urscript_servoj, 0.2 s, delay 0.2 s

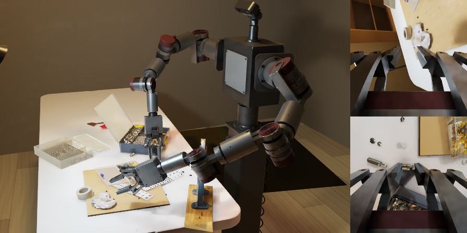R joints -6 104 -23 -22 117 63 -34, 424 -17 18, 3 21 -98, 99 -13 1, 27. L joints 36 40 -10 -59 12 -13 2, 682 335 104, 68 -54 -50, -39 31 -87, 37. Camera 941 1676 870, -32 -88 -34, -94 34 0
servoj([-0.1114, 1.8216, -0.3965, -0.3827, 2.0464, 1.0942, -0.6014]) # right
rq_move(172) # right
servoj([0.6335, 0.7016, -0.1701, -1.0234, 0.2051, -0.2244, 0.0300]) # left
rq_move(141) # left

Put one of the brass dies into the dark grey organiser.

servoj([-0.0180, 1.7798, -0.3881, -0.4765, 2.0674, 1.1362, -0.5545]) # right
rq_move(255) # right
servoj([0.6237, 0.6299, -0.1366, -1.2049, 0.2370, -0.1095, -0.0294]) # left
rq_move(136) # left
